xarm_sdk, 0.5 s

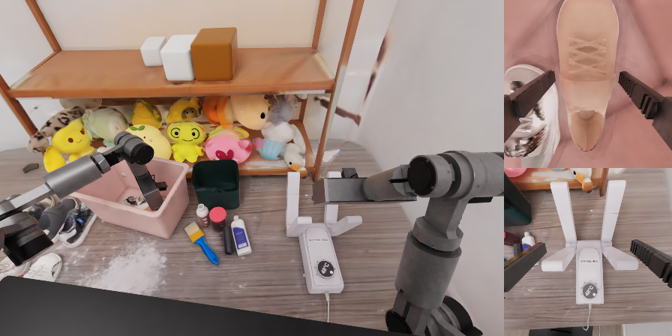R 518 -150 280, 52 9 -85, 16 -99 -1, 92. L 584 396 36, 0 -1 -100, -75 -67 1, 70. Base. Head 7 46. Camera 141 7 753, 69 9 -72, 13 -99 0
right.set_servo_cartesian([518.5, -149.9, 279.6, -179.6, -32.0, 8.7])
right.set_gripper_position(850)
left.set_servo_cartesian([583.7, 395.6, 36.2, 179.6, -0.6, -48.2])
left.set_gripper_position(645)
base.move(0.0, 0.0, 0.0)
head.move(7.0, 45.9)

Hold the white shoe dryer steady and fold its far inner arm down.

right.set_servo_cartesian([518.8, -150.1, 279.7, -179.6, -32.0, 8.7])
left.set_servo_cartesian([582.5, 396.5, 61.8, 179.8, -0.3, -48.4])
left.set_gripper_position(637)
base.move(-0.1, 0.1, 0.0)
head.move(6.9, 45.8)
